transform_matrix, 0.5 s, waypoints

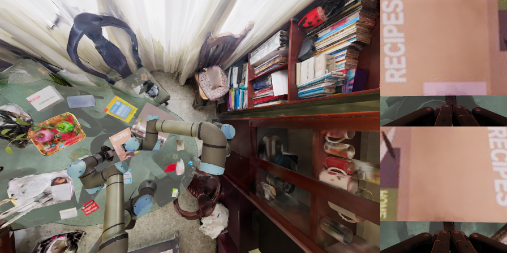R 384 213 21, 4 17 -98, 96 -27 0, 0. L 430 392 20, -4 -17 -98, -96 26 0, 0. Camera 367 -52 996, -17 -16 -97, -59 -77 23
right matrix: 0.262 0.964 0.042 0.384 0.950 -0.265 0.168 0.213 0.173 -0.004 -0.985 0.021; gripper: 0.000
left matrix: -0.259 -0.965 -0.042 0.430 -0.950 0.263 -0.170 0.392 0.175 -0.004 -0.985 0.020; gripper: 0.000

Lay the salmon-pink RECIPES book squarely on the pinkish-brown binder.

right matrix: 0.262 0.964 0.042 0.384 0.950 -0.265 0.167 0.217 0.172 -0.004 -0.985 0.023
left matrix: -0.260 -0.965 -0.044 0.428 -0.949 0.263 -0.173 0.390 0.178 -0.003 -0.984 0.022
